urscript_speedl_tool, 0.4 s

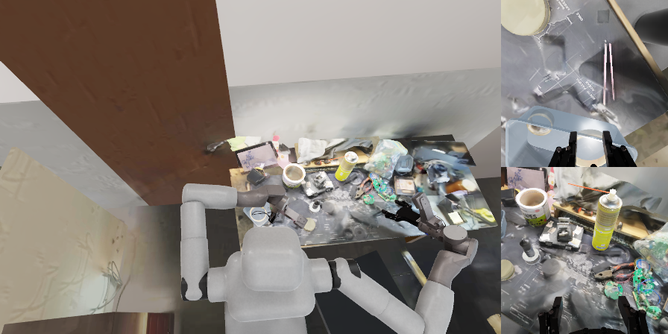R 572 1088 400, -42 60 68, 84 -2 54, 70. L 88 1251 411, 1 100 -1, -54 0 -84, 32. Camera 1344, -2 87 48, 100 2 0

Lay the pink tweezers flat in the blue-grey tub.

speedl(in_tool([0.000, 0.000, 0.000, 0.00, 0.00, 0.00]), a=5) # right
rq_move(0) # right
speedl(in_tool([0.021, 0.043, 0.036, 0.01, -0.02, -0.07]), a=5) # left
rq_move(139) # left
